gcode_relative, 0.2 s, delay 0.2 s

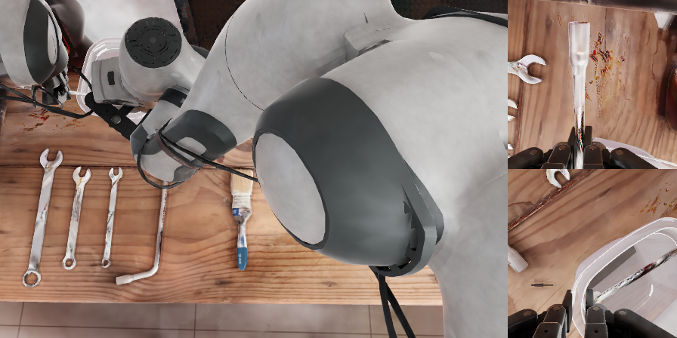R 541 161 96, 20 27 -94, 57 75 34, 15. L 560 320 123, -1 14 -99, 100 9 0, 9. Camera 153 -60 884, 31 1 -95, 1 -100 0

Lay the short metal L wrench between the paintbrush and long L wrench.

T1 G91 G1 X0.0 Y0.0 Z0.0 A0.0 B0.0 C0.0 S0.1
T2 G91 G1 X6.4 Y3.6 Z37.3 A0.0 B0.0 C0.0 S0.3
